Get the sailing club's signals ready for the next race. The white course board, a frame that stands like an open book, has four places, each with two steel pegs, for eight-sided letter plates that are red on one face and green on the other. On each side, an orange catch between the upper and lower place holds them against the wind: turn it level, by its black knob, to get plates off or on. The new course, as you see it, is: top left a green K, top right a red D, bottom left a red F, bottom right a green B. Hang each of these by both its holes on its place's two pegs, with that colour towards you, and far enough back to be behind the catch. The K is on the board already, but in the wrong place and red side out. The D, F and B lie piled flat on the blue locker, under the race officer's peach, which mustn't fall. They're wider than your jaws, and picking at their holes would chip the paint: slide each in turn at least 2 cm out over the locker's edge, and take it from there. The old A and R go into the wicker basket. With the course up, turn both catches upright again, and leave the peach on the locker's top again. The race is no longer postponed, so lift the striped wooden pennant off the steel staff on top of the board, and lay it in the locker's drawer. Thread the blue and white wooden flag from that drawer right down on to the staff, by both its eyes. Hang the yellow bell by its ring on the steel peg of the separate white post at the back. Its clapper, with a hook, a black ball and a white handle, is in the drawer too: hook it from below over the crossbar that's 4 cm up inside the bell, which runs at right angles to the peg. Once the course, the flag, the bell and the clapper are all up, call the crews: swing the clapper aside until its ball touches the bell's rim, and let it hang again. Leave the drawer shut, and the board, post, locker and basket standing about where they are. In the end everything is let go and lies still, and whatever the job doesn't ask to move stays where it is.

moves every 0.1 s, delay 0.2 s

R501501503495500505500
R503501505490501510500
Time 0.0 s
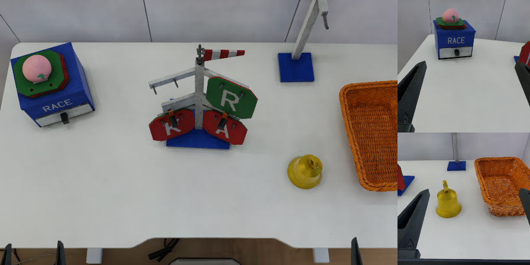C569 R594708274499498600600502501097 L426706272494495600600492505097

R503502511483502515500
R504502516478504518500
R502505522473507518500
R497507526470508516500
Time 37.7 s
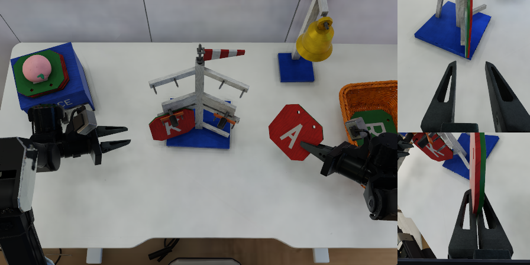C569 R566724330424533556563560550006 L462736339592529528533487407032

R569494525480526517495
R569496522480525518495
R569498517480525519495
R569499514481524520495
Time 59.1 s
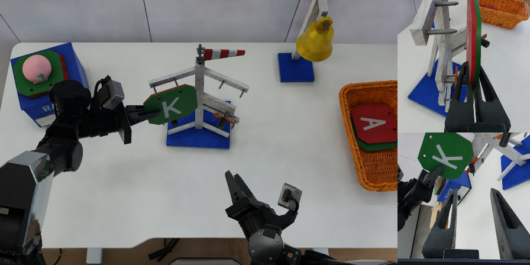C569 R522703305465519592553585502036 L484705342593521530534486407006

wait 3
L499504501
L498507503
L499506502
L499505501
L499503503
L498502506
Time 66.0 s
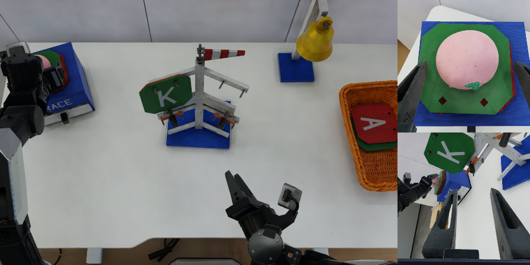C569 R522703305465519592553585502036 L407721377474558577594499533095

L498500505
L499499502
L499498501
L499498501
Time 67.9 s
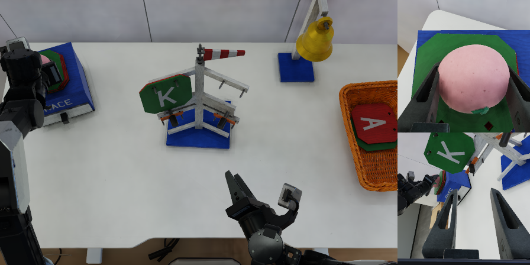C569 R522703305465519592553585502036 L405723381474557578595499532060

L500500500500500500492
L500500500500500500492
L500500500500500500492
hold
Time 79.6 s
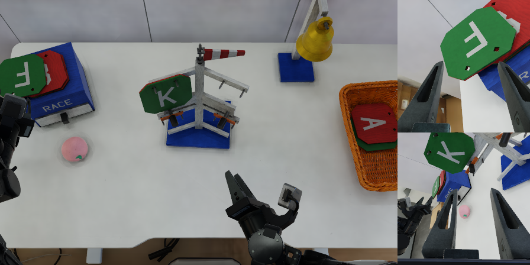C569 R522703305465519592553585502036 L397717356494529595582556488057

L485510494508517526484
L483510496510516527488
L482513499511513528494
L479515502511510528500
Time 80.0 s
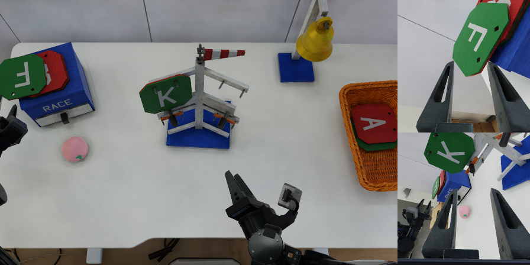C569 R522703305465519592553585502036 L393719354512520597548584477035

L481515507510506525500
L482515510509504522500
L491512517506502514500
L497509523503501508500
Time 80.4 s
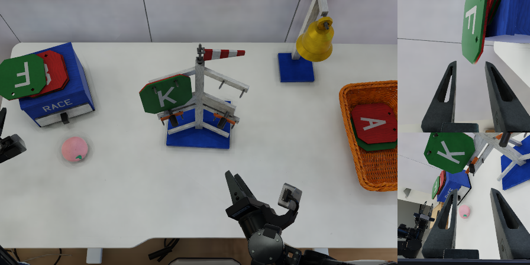C569 R522703305465519592553585502036 L386724354519512597509599486032

L502505527502501504500
L506504528
L506504525
L505503522
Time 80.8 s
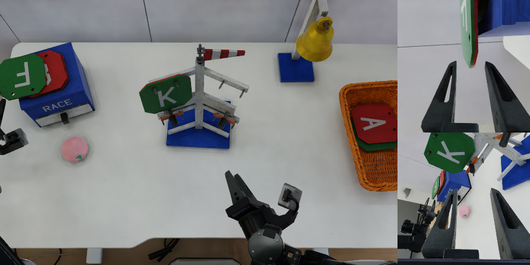C569 R522703305465519592553585502036 L385726362519510598498599490032

L503502513
L501501506
L500501502
hold
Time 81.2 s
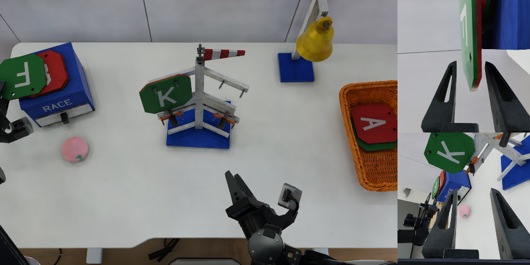C569 R522703305465519592553585502036 L386727369520510598498600490032

L499499501499500500467
L500498501499500500467
L500495501500500500481
L500497500499499499493
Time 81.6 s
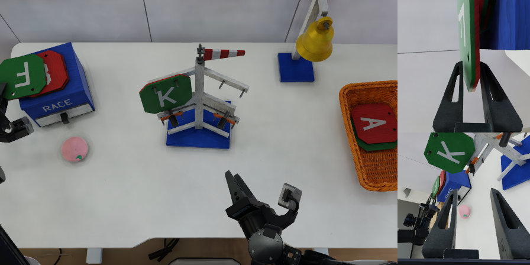C569 R522703305465519592553585502036 L386727369520510598498600490013

L500502499499500499494
L500501499499500500494
L500501499499500500494
hold
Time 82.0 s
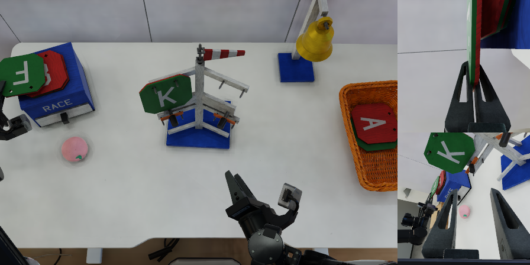C569 R522703305465519592553585502036 L386724370519509598498600491006

L500502500
L500503500
L500502499
hold
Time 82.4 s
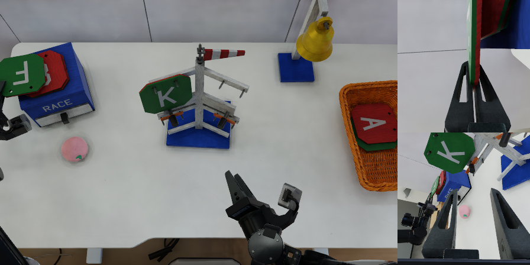C569 R522703305465519592553585502036 L386724370519509598498600491006

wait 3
R500500500500500500510 L501490500
R500500500500500500510 L501478499
R500500500500500500506 L514475489498502498494
L528472480498504497494
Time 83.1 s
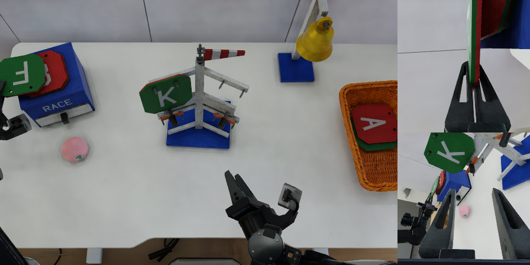C569 R522703305465519592553585502042 L386724369519511597499599489006

L546477469495507495494
L555484463492508494494
L560490460490508493494
L560491460490508492494
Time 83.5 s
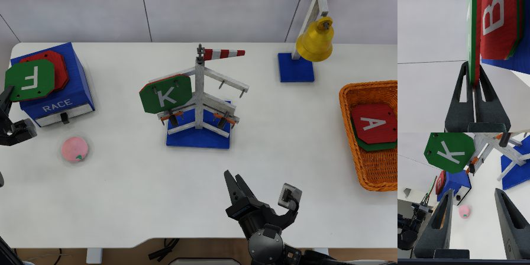C569 R522703305465519592553585502045 L395718363524516596503599483006

L560495460488508492494
L560498461487509492494
L561500462486510492494
L560502462485510493494
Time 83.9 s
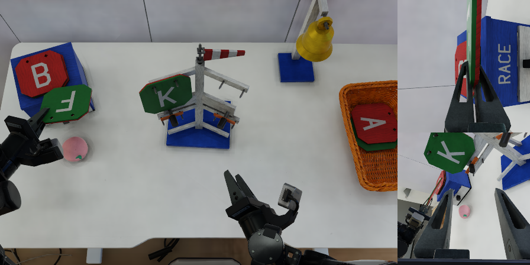C569 R522703305465519592553585502045 L418717348536528589512593465006

L561502463485511493494
L563501465485512493494
R498501503495498503500 L565499471485513493494
R496502506490495507500 L568497475485514492494
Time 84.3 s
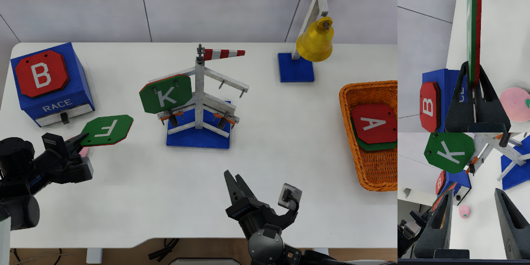C569 R522703305465519592553585502045 L442720333551542575517580443006

R496501512482494512500 L569492485489515491494
R496502515477493516500 L570490491491516490494
R498501517474493517500 L562493498494514490494
R500502517472493517500 L554495501496512491494
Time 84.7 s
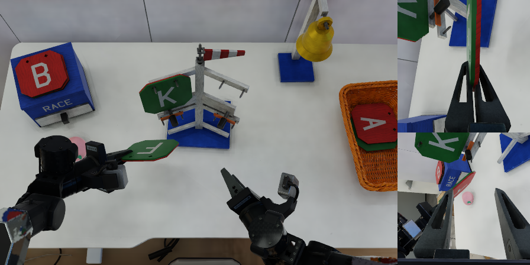C569 R520706307454533583543590488045 L470720322570549551514561422006

R502501517471494518500 L540495502498508493494
R503499516472495518500 L531494503500506495494
R504499516472495518500 L517495503501503497494
R505501515471495518500 L507495503502502498494
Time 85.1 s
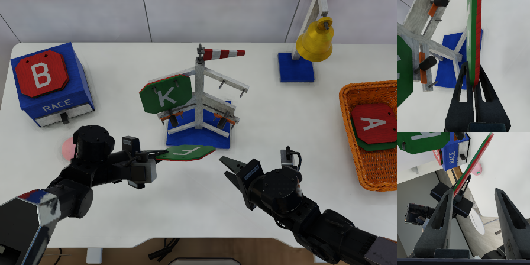C569 R519706311435548558524586455045 L489720322581545537509554416006

R505501514473496516500 L502495503
R504501513476496514500 L502495503
R494505513483497510500 L502495503
R486511513488499506500 L501495503
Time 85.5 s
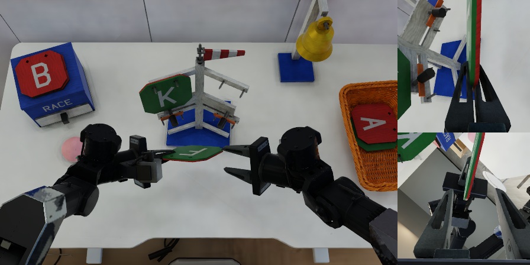C569 R519706315419549532511566426045 L491720322583544535507553416006

R478515509494499502500 L501496503
R474516508 L501498501
R475514505
R479513504
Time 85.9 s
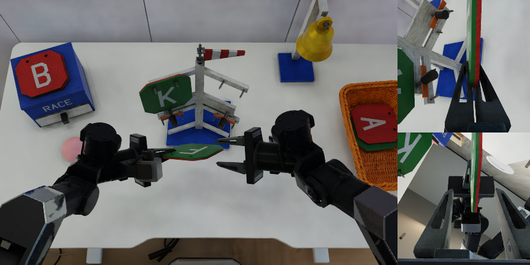C569 R514709319415547524507555417045 L492719323583543536507555417006

R488507502
R494503500
R498501500
R498501500
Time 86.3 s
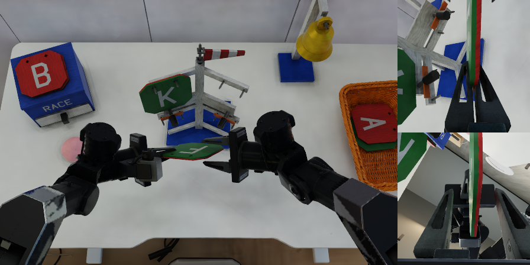C569 R508713321415547523508555417045 L492718323583543536507555417006

R498500499
R498501499
R498501500
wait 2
R500500499500500500460
R500500500500500500460
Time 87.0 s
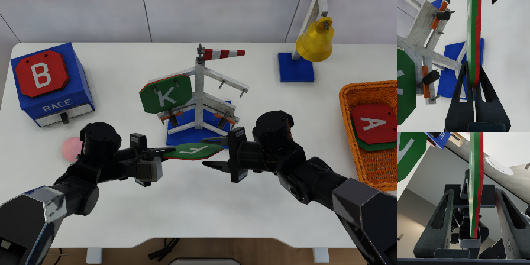C569 R508713321415547523508555417045 L492718323583543536507555417006

R500500500500500500468
R500500500500500500488
R500500499500499500495
R500500499500499500495
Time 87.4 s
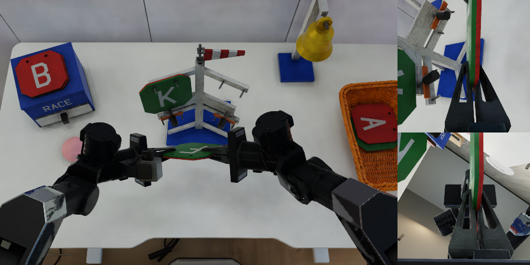C569 R508713321415547523508555417006 L492718323583543536507555417006

R500500500500500500495
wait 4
L500499500500500500540
L500500500500500500540
L500500500500500500531
L500500500500500500512
hold
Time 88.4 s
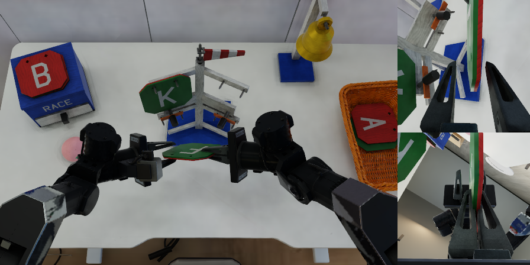C569 R508713321415547523508555417006 L492718323583543536507555417033

hold
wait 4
L490495496
L481490492
R504491501501497505495 L472483491
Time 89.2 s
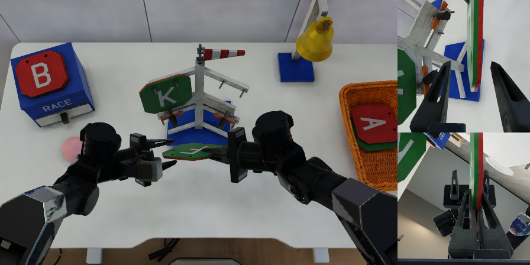C569 R508713321415547523508555417006 L492718323583543536507555417044

R507481502503494510495 L470480490501499498500
R517470505506492514495 L485476496504502493500
R524464505508489517495 L501474502506505490500
R527463504508490517495 L510475504507507489500
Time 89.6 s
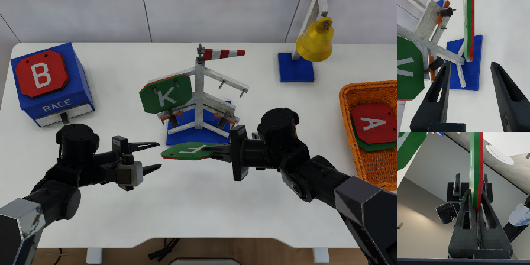C569 R508709320409539517509557418006 L483712319585540535508556417044

R526468503508492514495 L512476505507508489500
R520478501506494509495 L512478504507508490500
R516484501505496506495 L512480502506508491500
R509491500503498503495 L511483500505508492500
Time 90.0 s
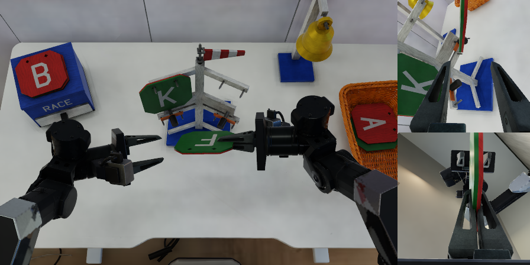C569 R517696321402517505508566425006 L486702319593524529508562422044

R505496501 L509486500505507494500
R502498500 L507490500504505495500
R502498500 L506491499504505496500
R502498500 L514496500502503498500
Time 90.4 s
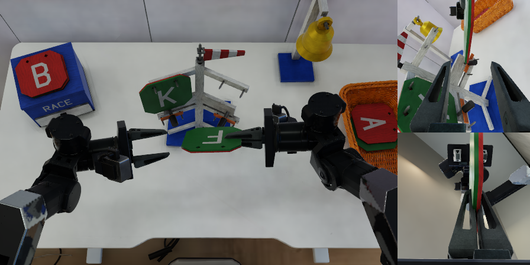C569 R519693321401513503507569428006 L489696319597513521507566425044

R502498500 L523501503
R502499500 L530503504
L531503504
L527503503
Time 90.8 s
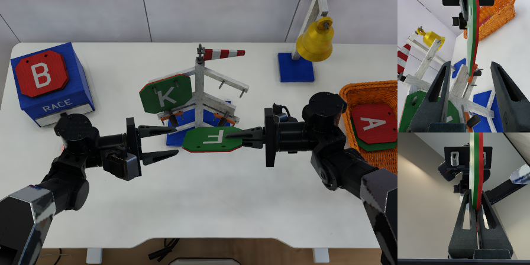C569 R519693321401513503507569428006 L494694320598509518507568427044

L524502502
L514501502
L506500501
hold
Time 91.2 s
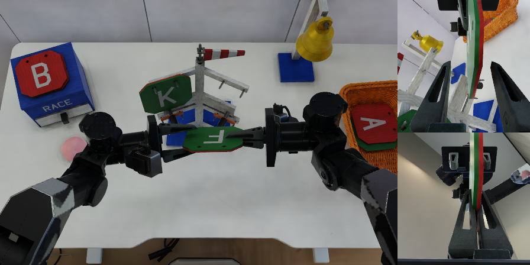C569 R520693321401513503507569428006 L505695321598509517506568427044

hold
hold
L500500500500500500460
L500500500500500500460
L500500500500500500468
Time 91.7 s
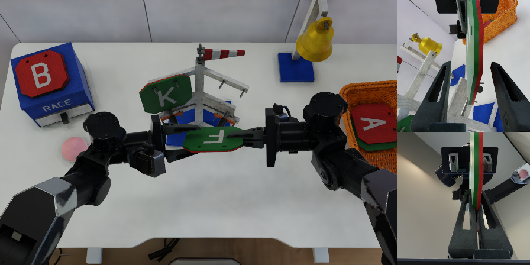C569 R520693321401513503507569428006 L506695321598509517506568427038

L500500500500500500487
L500500500500500500494
L500500500500500500494
L500500500500500500494
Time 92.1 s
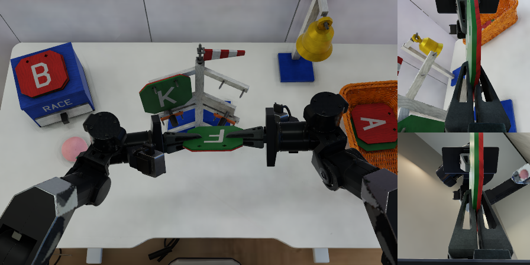C569 R520693321401513503507569428006 L506695321598509517506569427006

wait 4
R499500499500500500531
R499500500500500500531
R500500501499500500524
R500500501499500500506
hold
hold
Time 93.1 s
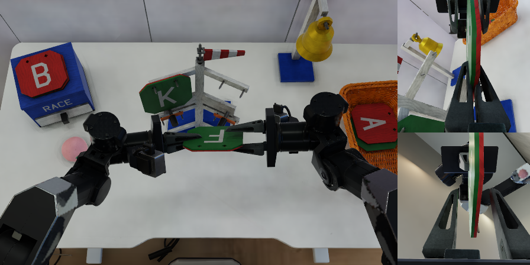C569 R520693321401513503507569428036 L506695321598509517506568427006

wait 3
R511498500
R521497499
R532496500 L496510502495498500494
R535495499 L493520504490497500494
R534510501504506496500 L487538507481494501494
